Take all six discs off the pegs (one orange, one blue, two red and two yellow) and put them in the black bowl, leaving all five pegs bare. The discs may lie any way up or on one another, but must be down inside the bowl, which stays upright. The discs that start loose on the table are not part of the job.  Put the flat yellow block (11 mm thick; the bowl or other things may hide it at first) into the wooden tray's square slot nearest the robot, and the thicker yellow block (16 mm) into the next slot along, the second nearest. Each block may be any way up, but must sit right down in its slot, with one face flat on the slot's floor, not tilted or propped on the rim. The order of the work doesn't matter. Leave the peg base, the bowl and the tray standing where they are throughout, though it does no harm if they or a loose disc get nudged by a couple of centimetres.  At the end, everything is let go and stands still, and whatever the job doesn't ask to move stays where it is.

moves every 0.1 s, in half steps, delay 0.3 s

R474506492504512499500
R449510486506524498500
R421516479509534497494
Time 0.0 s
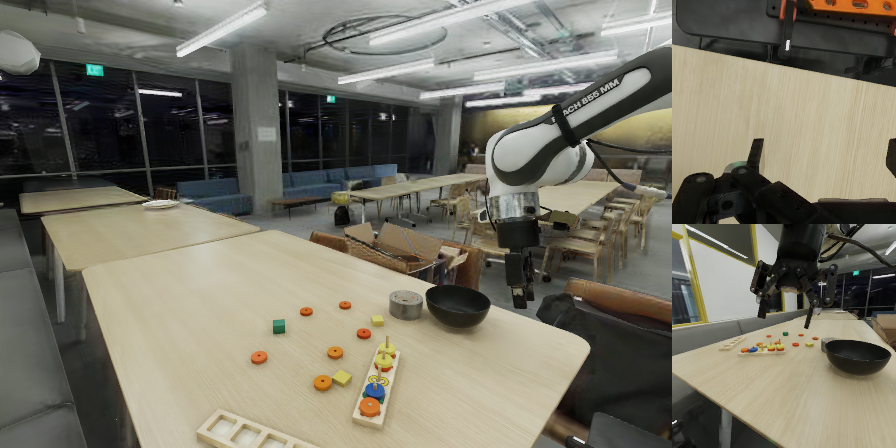C514 R591580394508594468438479425084e639468318

R404520474511540496494
R414520477509538497495
R414520477510540499500
R412520478510542499500
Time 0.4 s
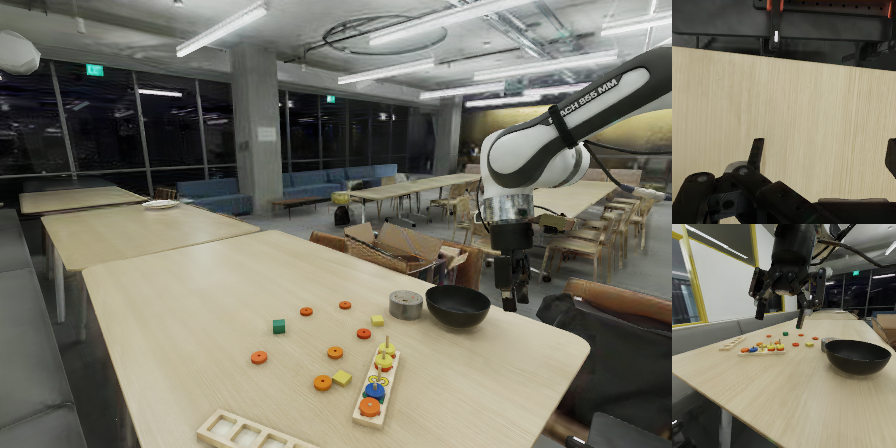C514 R585581393506595470430483431081e638468318

R421518481510538499500
R418518478510540499493
R414520477510542499493
R421518479508538499494
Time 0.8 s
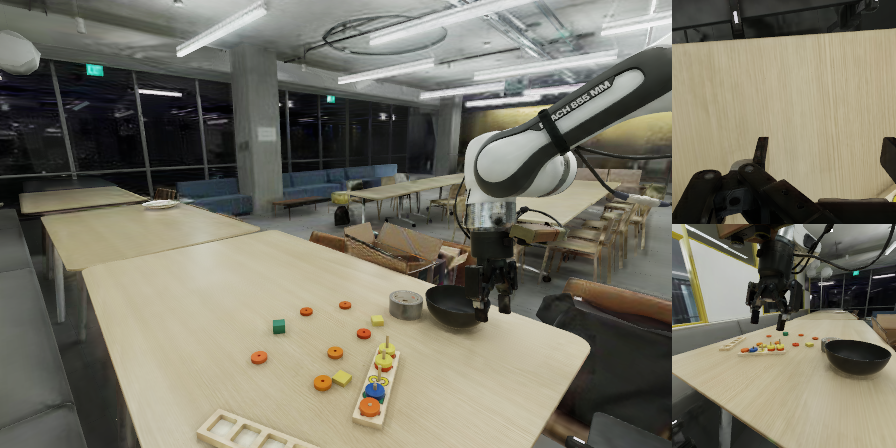C514 R573584389503597474418488444078e635468318

R416520476509540497500
R412520478509542497500
R419518480508540497500
R414518479508540499493
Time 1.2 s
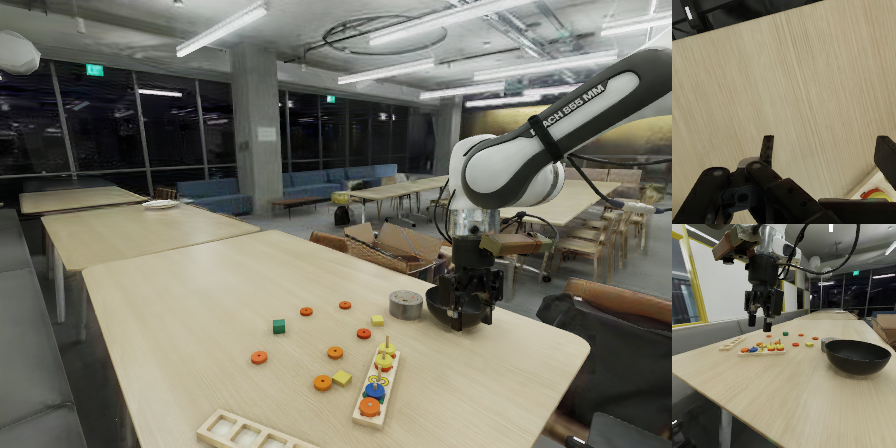C514 R561587386501598480409492459071e633468318

R411518480508542499493
R416514483508538499495
R409514483508540497500
R406516484508542497500
